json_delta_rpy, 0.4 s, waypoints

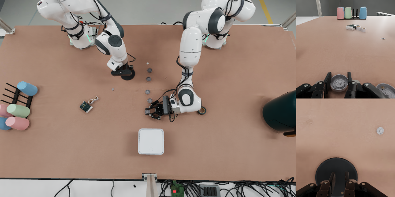R 307 -160 60, -1 -2 -100, 8 -100 2, 23. L 579 3 14, 5 -94 -34, -100 -6 0, 35. Camera 855 22 1061, -33 -1 -94, -1 100 -1

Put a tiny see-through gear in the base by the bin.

{"right": {"position": {"x": -39.1, "y": -24.4, "z": -30.3}, "rotation": {"roll": 1.0, "pitch": -0.5, "yaw": -1.0}}, "left": {"position": {"x": 0.1, "y": -0.1, "z": 0.0}, "rotation": {"roll": 0.0, "pitch": 0.1, "yaw": 0.0}, "grip": 0.00}}
